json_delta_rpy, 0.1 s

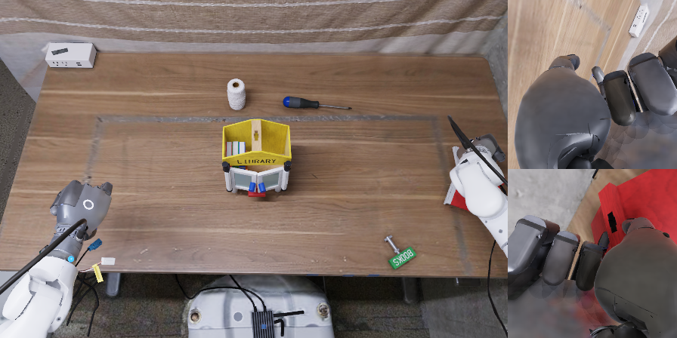R 543 -595 69, -23 -62 -75, -94 34 0, 20, tips -34 -150 231, -30 -176 231, -14 -149 134, 6 -152 126, 27 -156 120. L 421 371 209, 42 39 -82, 91 -16 39, 23, tips -40 150 231, -40 179 230, -9 137 133, 10 139 129, 36 142 125. Camera 108 25 1037, 43 -1 -90, -1 -100 0

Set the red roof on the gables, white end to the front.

{"right": {"position": {"x": 3.9, "y": 12.3, "z": 5.8}, "rotation": {"roll": 0.3, "pitch": 0.0, "yaw": 2.1}, "grip": 0.00}, "left": {"grip": 0.28}}
